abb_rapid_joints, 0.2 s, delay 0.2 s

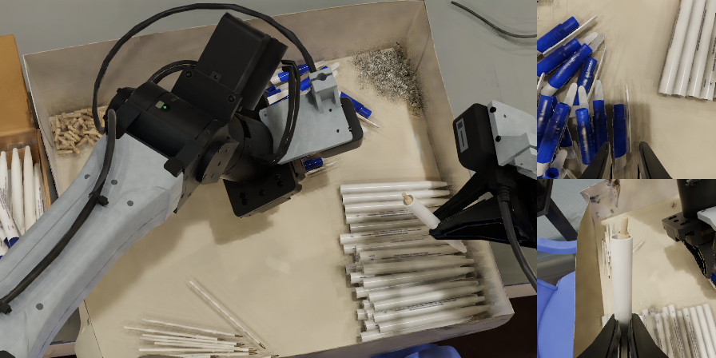R joints -2 90 64 -68 -58 -77, 260 -199 173, 0 85 -53, 96 -16 -25, 8. L joints -44 144 122 -45 19 35, 378 -103 30, 4 -49 -87, -99 -12 2, 19. Camera 122 -28 856, 29 -6 -96, -20 -98 0
T_ROB_R: MoveAbsJ [-2.3,89.6,63.7,-67.6,-58.0,-77.0], vmax, fine, tool0;
T_ROB_R: g_MoveTo 8.0;
T_ROB_L: MoveAbsJ [-43.8,144.2,122.2,-45.4,18.6,35.5], vmax, fine, tool0;
T_ROB_L: g_MoveTo 18.8;

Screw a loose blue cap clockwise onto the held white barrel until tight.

T_ROB_R: g_MoveTo 0.0;
T_ROB_L: MoveAbsJ [-44.2,145.1,120.8,-42.6,18.2,34.3], vmax, fine, tool0;
T_ROB_L: g_MoveTo 19.4;
